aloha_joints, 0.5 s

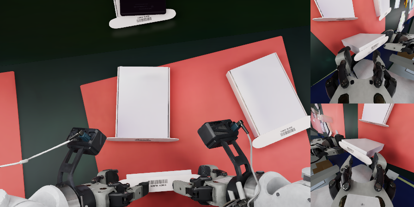R joints -29 -21 1 -142 34 40 8, 239 -49 173, 25 63 -74, 10 -78 -62, 61. L joints 50 -25 -25 -135 -15 30 -31, 248 62 170, 14 -65 -75, -23 -75 61, 61. Camera 238 15 919, 21 -3 -98, -14 -99 0
[0.881, -0.444, -0.436, -2.350, -0.269, 0.526, -0.547, 0.51, -0.503, -0.373, 0.020, -2.485, 0.595, 0.704, 0.140, 0.51]

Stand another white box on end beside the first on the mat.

[0.773, -0.515, -0.476, -2.165, -0.292, 0.440, -0.698, 0.50, -0.424, -0.428, 0.079, -2.335, 0.638, 0.676, 0.252, 0.50]
